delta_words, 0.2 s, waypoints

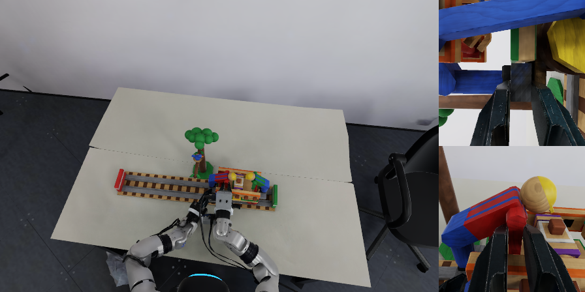R 37 909 355, 11 13 99, 99 -5 -11, 11. L -21 999 359, 52 0 85, 1 100 -1, 16. Camera 1073, 1 87 49, 100 -1 0

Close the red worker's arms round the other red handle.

R left 1 up 1 away 1 tipaway 1 tipleft 6 close 4 L right 0 tipaway 0 close 2
